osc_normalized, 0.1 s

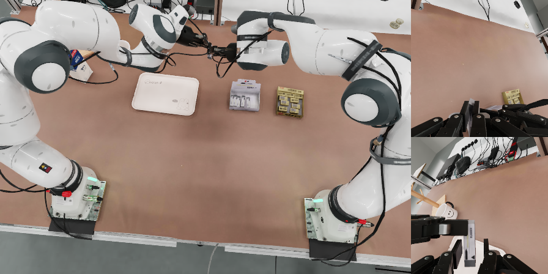R 565 13 233, 46 67 -58, 33 -74 -59, 34. L 589 38 250, 31 -70 -64, -29 -71 64, 10. Camera -210 -8 1085, 41 2 -91, 9 -100 2

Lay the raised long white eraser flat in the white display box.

[0.000, 0.000, 0.000, 0.000, 0.000, 0.000, 0.21, 0.000, 0.000, 0.000, 0.000, 0.000, 0.000, 1.00]
